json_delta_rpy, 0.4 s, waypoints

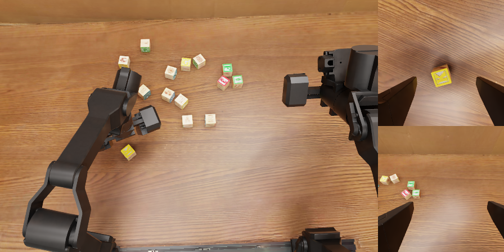R 354 -248 297, 74 1 -67, 2 -100 0, 86. L 305 205 98, 8 12 -99, 37 -92 -8, 68. Camera 18 39 904, 36 -1 -93, -4 -100 -1

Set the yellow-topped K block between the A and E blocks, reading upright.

{"left": {"position": {"x": -23.8, "y": 1.0, "z": -37.1}, "rotation": {"roll": -5.1, "pitch": 0.8, "yaw": 19.0}, "grip": 0.60}}
